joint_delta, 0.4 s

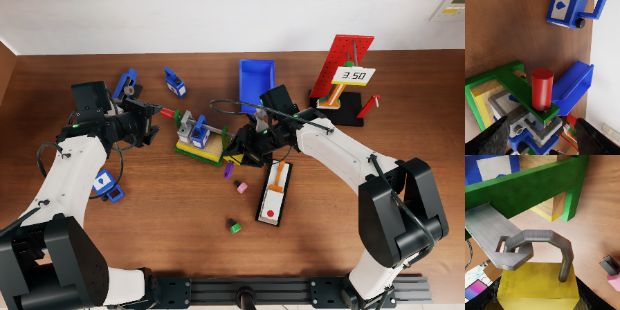R joints 25 111 76 -34 -44 46, 329 38 107, -7 74 -67, -24 -67 -70, 44. L joints 11 94 65 -25 31 -65, 417 236 157, 59 -42 -69, 66 -25 71, 52. Camera 56 36 790, 37 1 -93, -1 -100 -1

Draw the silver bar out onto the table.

R495516520487491492487 L500501501497500500501
